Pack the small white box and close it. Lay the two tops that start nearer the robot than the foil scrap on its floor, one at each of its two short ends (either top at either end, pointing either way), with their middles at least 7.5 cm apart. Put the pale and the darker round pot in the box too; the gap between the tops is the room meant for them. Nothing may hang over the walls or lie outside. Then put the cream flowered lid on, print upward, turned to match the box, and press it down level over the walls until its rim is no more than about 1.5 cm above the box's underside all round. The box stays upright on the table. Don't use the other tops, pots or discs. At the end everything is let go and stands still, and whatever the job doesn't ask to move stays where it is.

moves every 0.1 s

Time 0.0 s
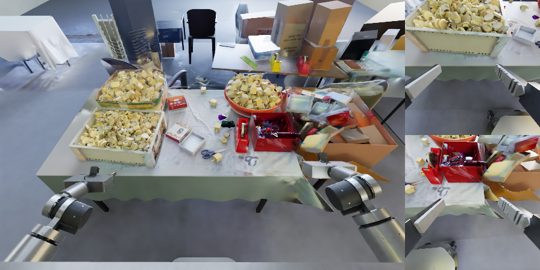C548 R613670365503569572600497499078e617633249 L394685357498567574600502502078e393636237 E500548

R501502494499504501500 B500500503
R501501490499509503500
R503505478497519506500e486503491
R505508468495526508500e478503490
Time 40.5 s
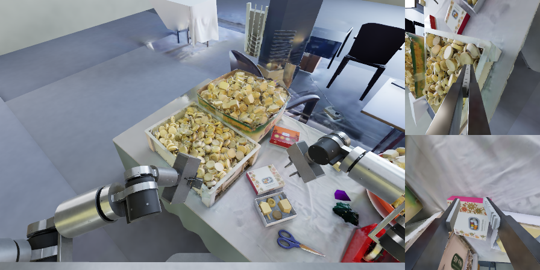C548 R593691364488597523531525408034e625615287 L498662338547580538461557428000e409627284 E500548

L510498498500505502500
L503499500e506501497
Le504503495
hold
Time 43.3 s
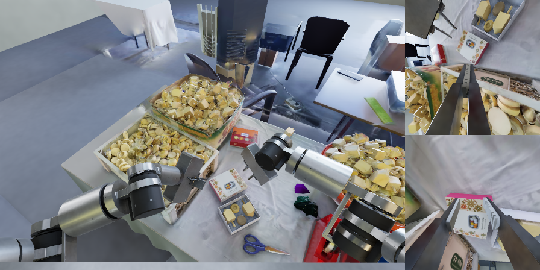C548 R548687360484597520547525415033e596608293 L501657337547580537459557429000e413621283 E500548

R480500497500497500500 B511483482
R480500497 B511483483
R480500496500498500500 B511483482
R488500497 B508487487
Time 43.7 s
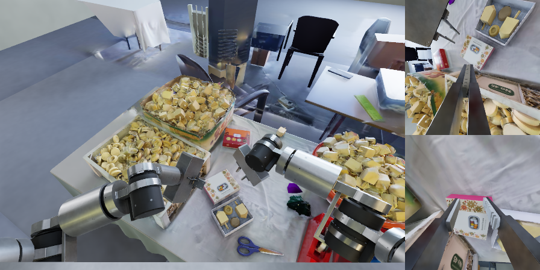C548 R539685356484597520549525416033e589605290 L500655334547580537459557429000e411620280 E500548

R496500500 B505491492
R500501500 B503495495
hold
hold
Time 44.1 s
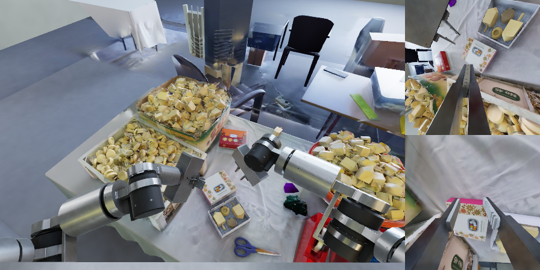C549 R540688357484597519550525417033e590608291 L501659334546580537459557428000e413623279 E500548

hold
hold
L500508500
L500516500
L500533499e503513479
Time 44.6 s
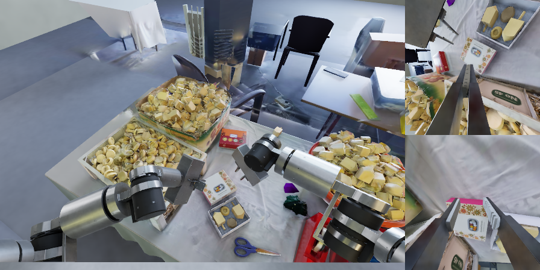C549 R540688357484597519550525417033e590608291 L501664334547580537459557429000e413624277 E500548

L500548499e504517473
L499554498
L500553499500499500500
L500538499
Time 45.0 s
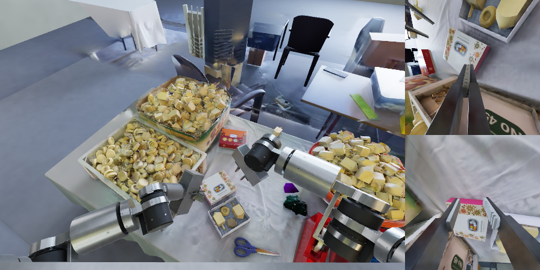C549 R540688357484597519550525417033e590608291 L501686334546581537459556428000e414629269 E500548

L500523499e506505488
L500510500e506503491
L501503499
hold
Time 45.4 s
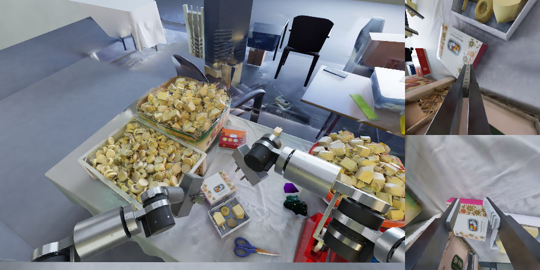C549 R540688357484597519550525417033e590608291 L501689334546580538460557428000e416630266 E500548

hold
hold
R498507499501500500500 L500508500
R495515497501500499500 L499516499
R494522496 L500523499
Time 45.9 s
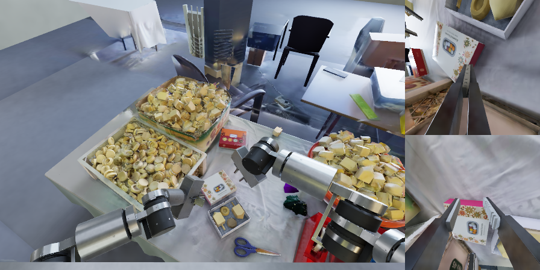C549 R539692356485597521550526417033e588608290 L501694334546580538459557428000e416630266 E500548

R493526496501500499500 L501527499
R495523497 L501523500
R496518498 L501518500
R496509498 L503509502
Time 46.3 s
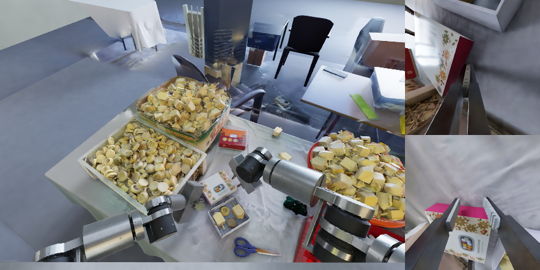C549 R537701355486597521551525418033e580608288 L501703333546581537459556428000e418630266 E500548

R494502497 L505502502
R497501498 L503500502
Re504498503
Re505498504
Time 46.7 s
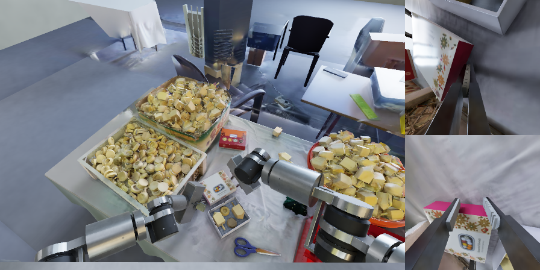C549 R536701354486597521551526418033e580607288 L502703333546581537459556428000e419629266 E500548

hold
hold
R498499499 L502499501
R497499498 L504498502
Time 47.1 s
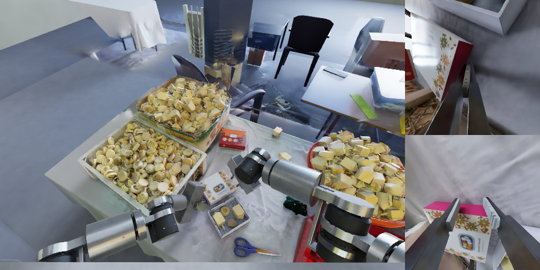C549 R536701355486597522551526418033e581607288 L502703334545581537459556428000e419629266 E500548

R498492497 L504491501
R498484497 L503484500
R501473495 L502472497
R501463492 L503462493
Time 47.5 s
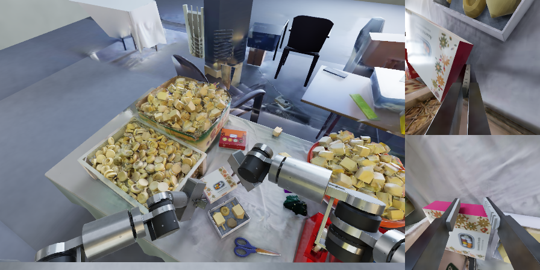C549 R536691354487597522551526418033e589608290 L502695333544582537459555427000e418630265 E500548

R506475475498500498500e532502506 L506475477498501495500
R510490460496501497500e529508499 L510492463496502489500
R511496452495500497500 L511498457495502487500
R511495451495501497500 L511498455495502488500
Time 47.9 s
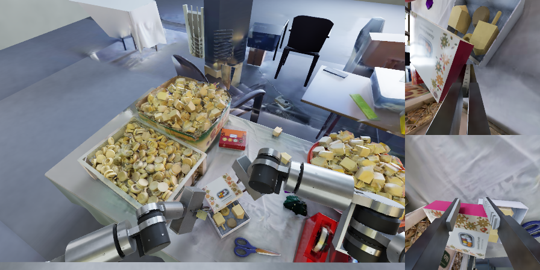C549 R540685338491598518551520416033e600612289 L506690318556576532465557425000e413635256 E500548

R510494451495501497500 L511497455495502489500e492512462
R510493452495501497500 L510495457496501489500e494510461
R506501468496501498500 L507501473497500493500
R502510484 L503507488499501497500
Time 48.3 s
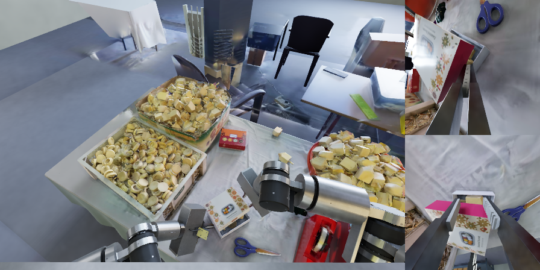C549 R543683324494599514549515414033e605616286 L510690304566570527471557423000e410638244 E500548

R500508492 L502505496
R500504494 Le503501495
R499502496 Le504500495
R499502496
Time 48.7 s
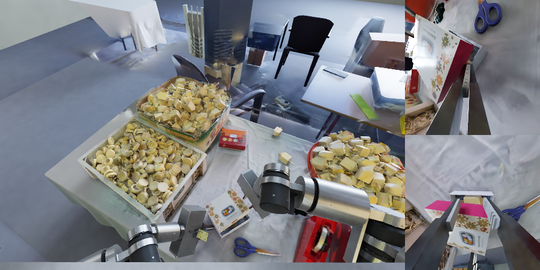C549 R543684324494599514549515414033e605616285 L510691303566570527471557423000e410638243 E500548

R499502496
R499503496
R499503496
R499502496
R499502496
R499502496
R499502496
R499502496
R499502495
R500506494 L501502500
R501509493499501501500 L501504499500501501500
R501511492500501502500 L501506498
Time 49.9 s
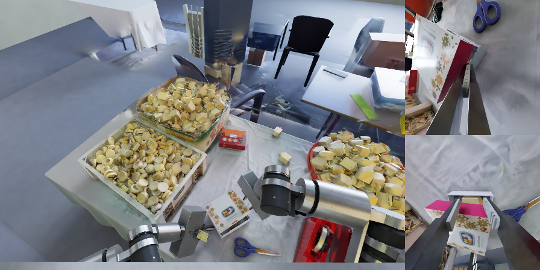C549 R544686323493599514548516414033e606617284 L510692303566571526470557423000e411638243 E500548

R501513492500501502500 L501508498501501501500
R501513493 L502508499
R501511494 L503508499
R503507494 L505504499
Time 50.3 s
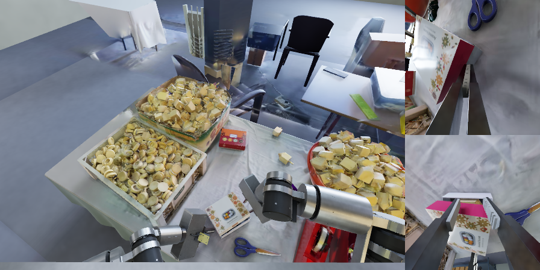C549 R545689322492599515547517413033e608619282 L511696302565571526469556423000e412638242 E500548

R505504494 L506500499
R504503494 L506500499e510499495
R504504494 L506500499e510499495
R502506495500500502500 L504500499500500502500
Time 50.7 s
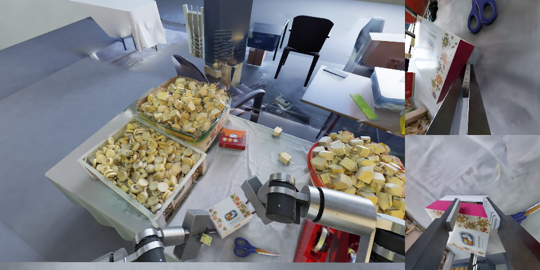C549 R547690321492599515547517414033e610620280 L513696302565571526468556424000e415637241 E500548

R501507495500500504500 L502501500501500504500
R502510495501500505500 L503502500503500505500
R501512495502500506500 L503503499503500506500
R501512494501499506500 L503503499502500506500
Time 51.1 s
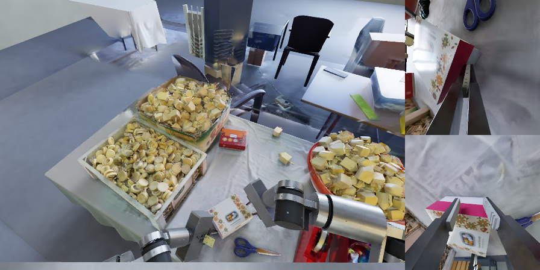C549 R548694321484597518546524414033e615622276 L513697301559576528463556426000e419637240 E500548

R501511494501499506500 L503503500502500505500
R501509495501500504500 L502502500502500503500
R500507495500500503500 L502501500502500502500
R499504495
